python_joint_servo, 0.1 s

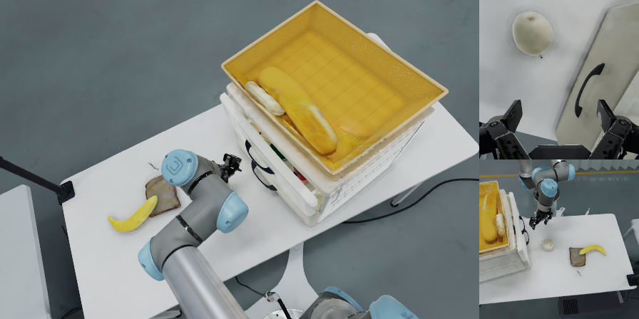R joints 137 -86 -119 -64 74 -15, 444 173 191, 21 -18 -96, 85 -46 28, 88. Camera 151 -1 1053, 39 16 -91, 7 -99 -15
arm.servo_j([2.389, -1.498, -2.074, -1.121, 1.289, -0.254])
arm.gripper.move(0.088)

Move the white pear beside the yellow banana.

arm.servo_j([2.318, -1.669, -2.026, -0.988, 1.494, -0.543])
